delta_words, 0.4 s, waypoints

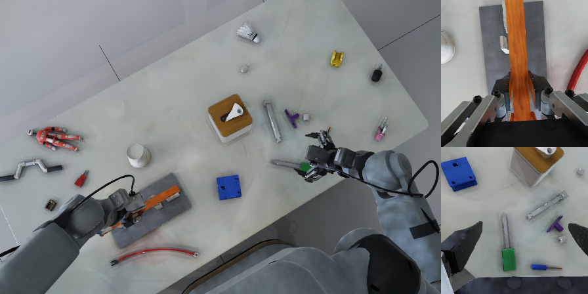R 230 1173 279, -48 81 35, 30 -23 93, 100. L -243 1254 122, 23 96 14, 50 1 -87, 20. Camera 1365, 0 97 24, 100 0 0

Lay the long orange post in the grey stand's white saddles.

R right 0 L right 3 down 7 away 7 tipright 1 close 20
